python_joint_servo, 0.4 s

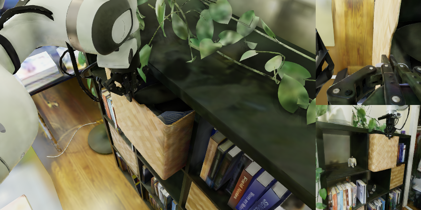R joints 101 -26 -74 -99 -27 92 122, 540 96 424, 2 -1 -100, 100 -4 2, 6. Camera 300 -300 906, 43 50 -75, 75 -66 0
arm.servo_j([1.770, -0.453, -1.297, -1.731, -0.468, 1.610, 2.122])
arm.gripper.move(0.006)

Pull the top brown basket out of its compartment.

arm.servo_j([1.582, -0.541, -1.040, -1.815, -0.461, 1.508, 2.187])
arm.gripper.move(0.000)
